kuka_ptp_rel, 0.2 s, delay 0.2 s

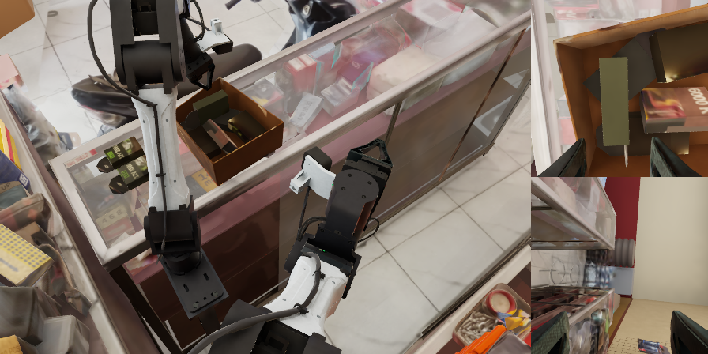R joints 32 74 27 37 0 -90, 334 62 392, 83 52 -18, 16 10 98, 63. L joints 63 126 100 -59 13 59, 235 528 248, 25 -2 -97, 5 -100 3, 42. Camera -33 -198 957, 29 48 -83, 85 -52 0

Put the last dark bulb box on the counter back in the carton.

END
